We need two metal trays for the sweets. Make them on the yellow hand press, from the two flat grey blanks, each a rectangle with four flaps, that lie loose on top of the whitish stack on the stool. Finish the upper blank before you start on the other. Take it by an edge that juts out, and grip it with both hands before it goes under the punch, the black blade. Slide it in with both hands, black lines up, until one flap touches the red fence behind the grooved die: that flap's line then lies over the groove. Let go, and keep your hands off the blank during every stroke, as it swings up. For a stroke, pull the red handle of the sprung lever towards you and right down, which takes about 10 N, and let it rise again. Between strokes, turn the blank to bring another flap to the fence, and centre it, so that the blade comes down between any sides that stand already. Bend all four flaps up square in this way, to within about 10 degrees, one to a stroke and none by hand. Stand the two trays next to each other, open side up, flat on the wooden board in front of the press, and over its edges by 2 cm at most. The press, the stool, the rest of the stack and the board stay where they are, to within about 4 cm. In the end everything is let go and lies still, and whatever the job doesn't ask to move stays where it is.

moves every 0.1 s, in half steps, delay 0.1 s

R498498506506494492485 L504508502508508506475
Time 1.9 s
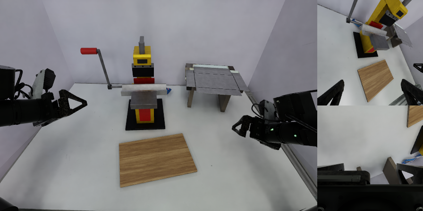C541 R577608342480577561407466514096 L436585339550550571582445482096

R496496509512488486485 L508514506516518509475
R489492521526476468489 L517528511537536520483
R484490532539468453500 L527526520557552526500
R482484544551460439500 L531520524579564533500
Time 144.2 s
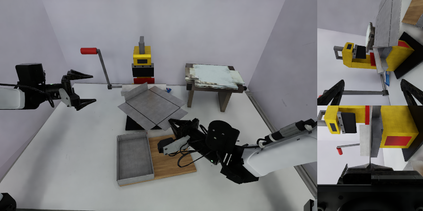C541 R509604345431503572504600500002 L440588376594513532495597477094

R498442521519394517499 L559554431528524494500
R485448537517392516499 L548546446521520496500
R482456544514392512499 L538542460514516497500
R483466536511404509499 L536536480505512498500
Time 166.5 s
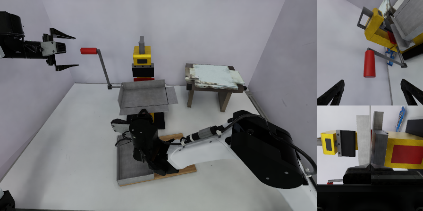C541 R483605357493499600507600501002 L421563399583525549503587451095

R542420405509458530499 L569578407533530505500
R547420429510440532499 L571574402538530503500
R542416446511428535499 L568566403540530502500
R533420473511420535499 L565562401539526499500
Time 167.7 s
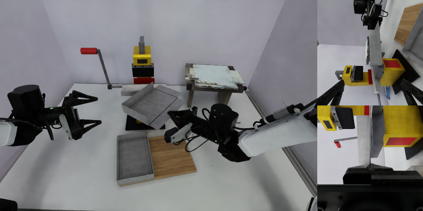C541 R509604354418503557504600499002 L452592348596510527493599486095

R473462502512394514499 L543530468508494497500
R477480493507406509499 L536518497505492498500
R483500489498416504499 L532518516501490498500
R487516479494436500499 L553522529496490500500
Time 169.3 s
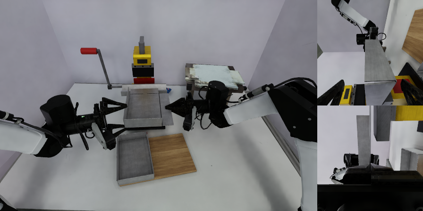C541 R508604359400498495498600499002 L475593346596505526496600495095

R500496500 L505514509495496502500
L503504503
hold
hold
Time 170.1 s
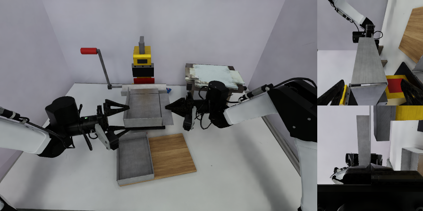C541 R508604359400498495498600498002 L476596348596508528494599491095

hold
hold
L500496500500502500460
L500494500500502500460
L500496500500502500460
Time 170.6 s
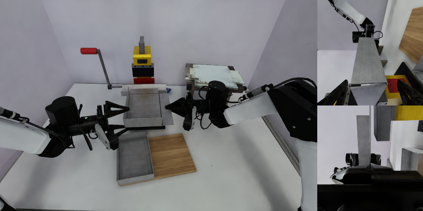C541 R508604359400498495498600498002 L476596348596508528494599491070

L498496499502500501481
L498498499502500501487
L497504497
R498502510 L495508507
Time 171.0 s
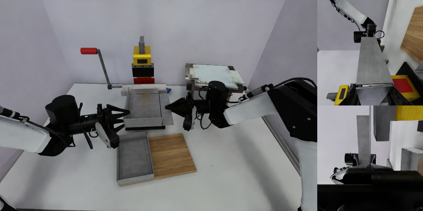C541 R508604359400498495498600498002 L477595348596507528495600492041

R495506522 L495510517
R492510546 L491514542
R491514568500498500499 L491516563
R493516575 L492520572497500501500
R494516571 L493520569
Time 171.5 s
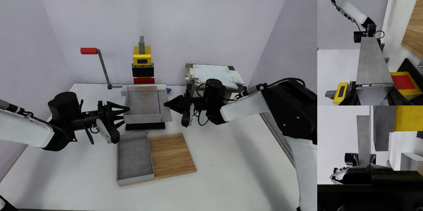C541 R507605366400497494497600499002 L476596354595508529494600493041

R496512552 L494516552
R496508542 L495512539
R497504527 L496508526
R498504521 L497508518
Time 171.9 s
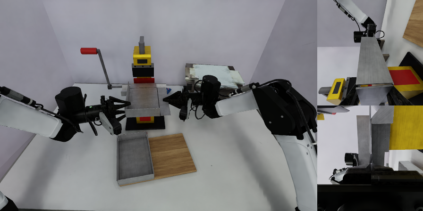C541 R506607374400497494497600498002 L475597362595508530494600492041

R499504513 L499508513
R500506511 L499510508
R500506506 L500510506
R500508506 L498510504
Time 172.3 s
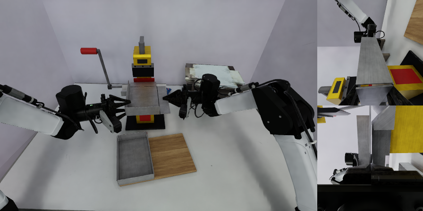C541 R506606376400497494497600498002 L475597364595508529494600493041

R500508506 L498512504
R500508506 L498512504
R500506506 L498510504
R500506504 L498510504
R498506504 L496510505
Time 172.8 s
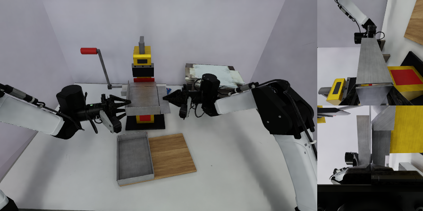C541 R506606376400497493497600498002 L475597364596507528494600493041

R498506504 L496510505
R498506504 L496508505
R498504504 L497508503
R498504504 L497506503
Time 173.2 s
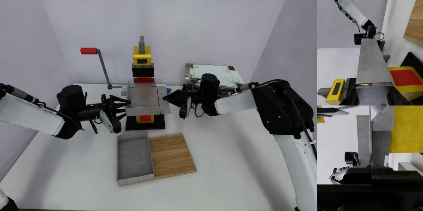C541 R506606376400498493498600498002 L475597363596507527494600493041

R498504504 L497506503
R500504504 L497506503
R500504504 L497506503
R500504504 L497506503
R498504504 L497506503
R498504504 L497506503
R498504504 L497506503
R500504504 L498506504
R500504504 L498506504
R500504504500502500540 L498506504496498500540
R500502504500502500540 L498504504496498498540
R500502500500502500540 L500498500503500499540
R503510488496496498540 L509476489515506495516
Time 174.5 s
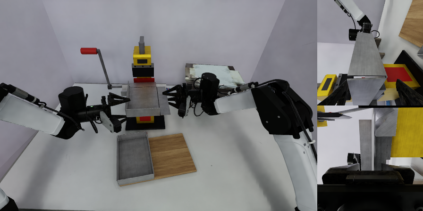C541 R506606378400497496497600500041 L473602366594512531493598483081

R502514484496494498540 L512466486519508495511
R504514484496494498536 L512468486519508495500
R504514484494494498516 L511470485517508496500
R504512486496494498509 L510474487514506497500
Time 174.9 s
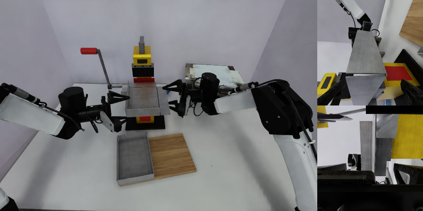C541 R505605378400497497497600500087 L473602366594511531494598484095

R503506488 L507480488512506498500
R500502494 L505486489507504499500
L501490492
L500498496
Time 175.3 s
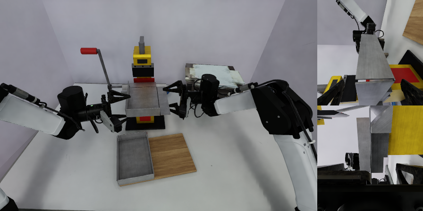C541 R506607376400498494498600499095 L474598365595508530495599491095

L498504499
L497506501
L497506501
L497506501
L497506501
L499504502
L499504502
L499504502
L499504502
L499504502
hold
